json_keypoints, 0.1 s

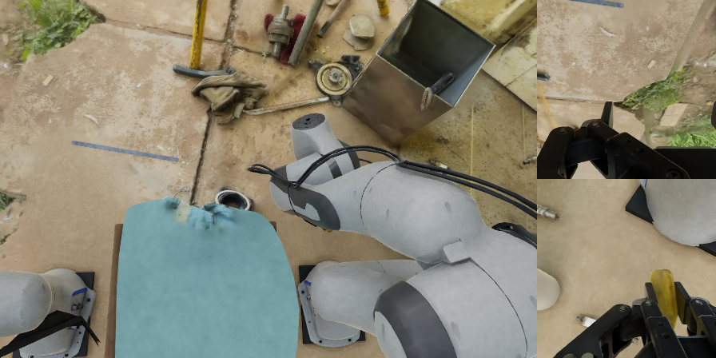R 167 -341 86, -49 -29 -82, -52 86 1, 22. L 348 411 388, 48 0 -88, 2 100 1, 88. Camera 27 -78 1029, 27 -11 -96, -3 -99 11
{"right": {"points": [226.0, -305.8, 184.4, 177.7, -358.8, 85.9, 156.1, -323.0, 86.2]}, "left": {"points": [290.9, 410.6, 493.3, 349.0, 464.8, 388.5, 347.2, 357.3, 387.2]}}

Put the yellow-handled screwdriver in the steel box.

{"right": {"points": [233.1, -309.0, 206.8, 179.4, -351.8, 107.9, 169.2, -334.6, 108.0]}, "left": {"points": [290.9, 410.6, 493.3, 349.0, 464.8, 388.5, 347.3, 357.2, 387.1]}}
